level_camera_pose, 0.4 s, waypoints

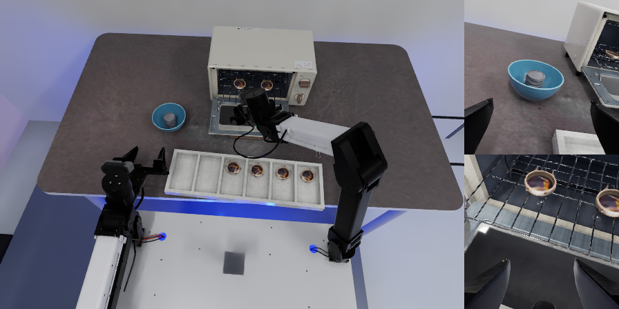R 74 755 608, -17 60 78, 97 -5 24, 58. L -240 738 426, 20 17 96, 96 -21 -16, 88. Camera 857, 1 87 49, 100 -2 0
R519689402483560578597495524058 L440684356520517596596479484088

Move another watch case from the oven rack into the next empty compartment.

R534684420505547588600500495058
